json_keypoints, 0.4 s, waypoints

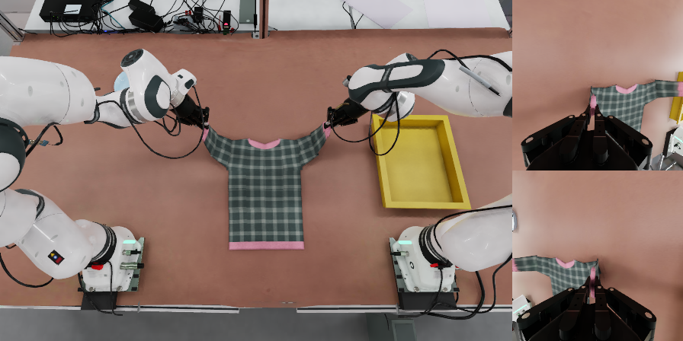R 423 -233 126, -2 46 -89, -1 -89 -46, 11. L 409 219 151, -2 -36 -93, 1 -93 36, 11. Camera -101 26 1038, 36 1 -93, 0 -100 -1
{"right": {"points": [425.4, -287.7, 232.6, 423.6, -219.0, 132.9, 423.2, -247.0, 118.6]}, "left": {"points": [411.7, 261.7, 262.9, 409.2, 203.9, 156.6, 409.0, 233.3, 145.2]}}

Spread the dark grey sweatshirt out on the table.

{"right": {"points": [385.4, -292.8, 234.7, 384.8, -228.9, 132.6, 384.9, -246.7, 123.5]}, "left": {"points": [362.6, 199.2, 294.6, 362.8, 171.7, 177.3, 362.6, 191.8, 174.4]}}
